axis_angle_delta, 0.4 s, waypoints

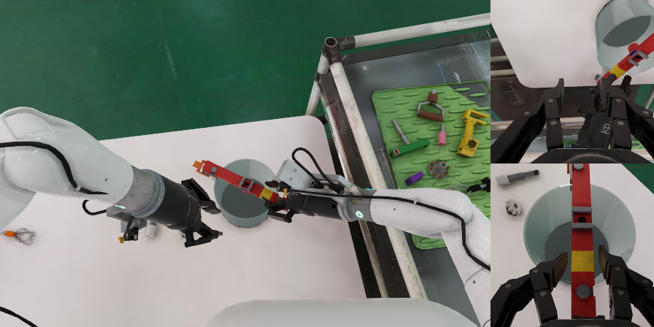R 542 -52 160, 32 64 -70, 90 -45 1, 36. L 435 58 280, 7 -38 -92, 99 13 2, 40. Camera 235 -3 1037, 40 1 -92, 2 -100 0

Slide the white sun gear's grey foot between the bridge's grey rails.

right position: 0.1 0.0 0.0; rotation: -0.26 -0.96 -0.03 0.1; gripper: 3.7
left position: 1.0 4.8 -8.3; rotation: 0.02 0.15 0.99 24.8; gripper: 5.1
